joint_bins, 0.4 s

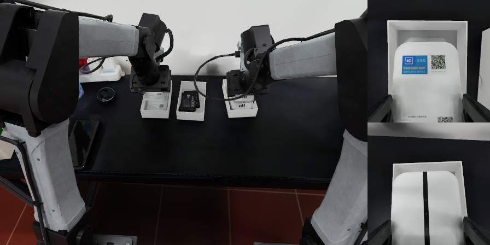R joints 14 106 64 -11 4 7, 451 -128 67, 60 8 -79, 11 -99 -1, 63. L joints -15 111 79 -35 -6 -15, 434 130 68, 39 0 -92, 1 -100 1, 62. Camera -89 0 563, 63 6 -78, 5 -100 -3

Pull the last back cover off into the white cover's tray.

128 128 128 129 128 128 55 128 128 128 129 128 128 55
